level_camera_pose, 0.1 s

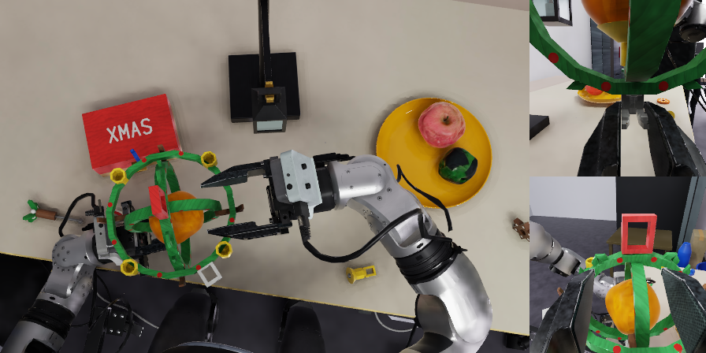R -55 544 98, -98 -4 -17, -17 0 98, 48. L -117 704 98, 94 -27 19, 19 -1 -98, 16. Camera 828, 0 97 24, 100 0 0
R486636275402496483483500598048 L471676274594473519519499402016

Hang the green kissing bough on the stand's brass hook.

R485632275402484486486501599048 L474674273595473514515499401000
